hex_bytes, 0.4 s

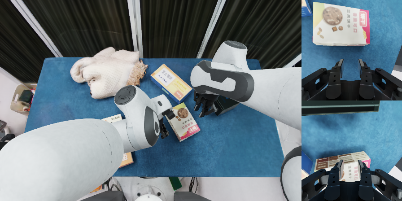R 214 782 259, -15 92 -36, 42 -27 -87, 30. L 55 778 176, 38 92 -9, 42 -26 -87, 30. Camera 874, 0 93 37, 100 0 0

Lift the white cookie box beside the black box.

8217FC8217FF802800A5480E7F582A800800800A5D
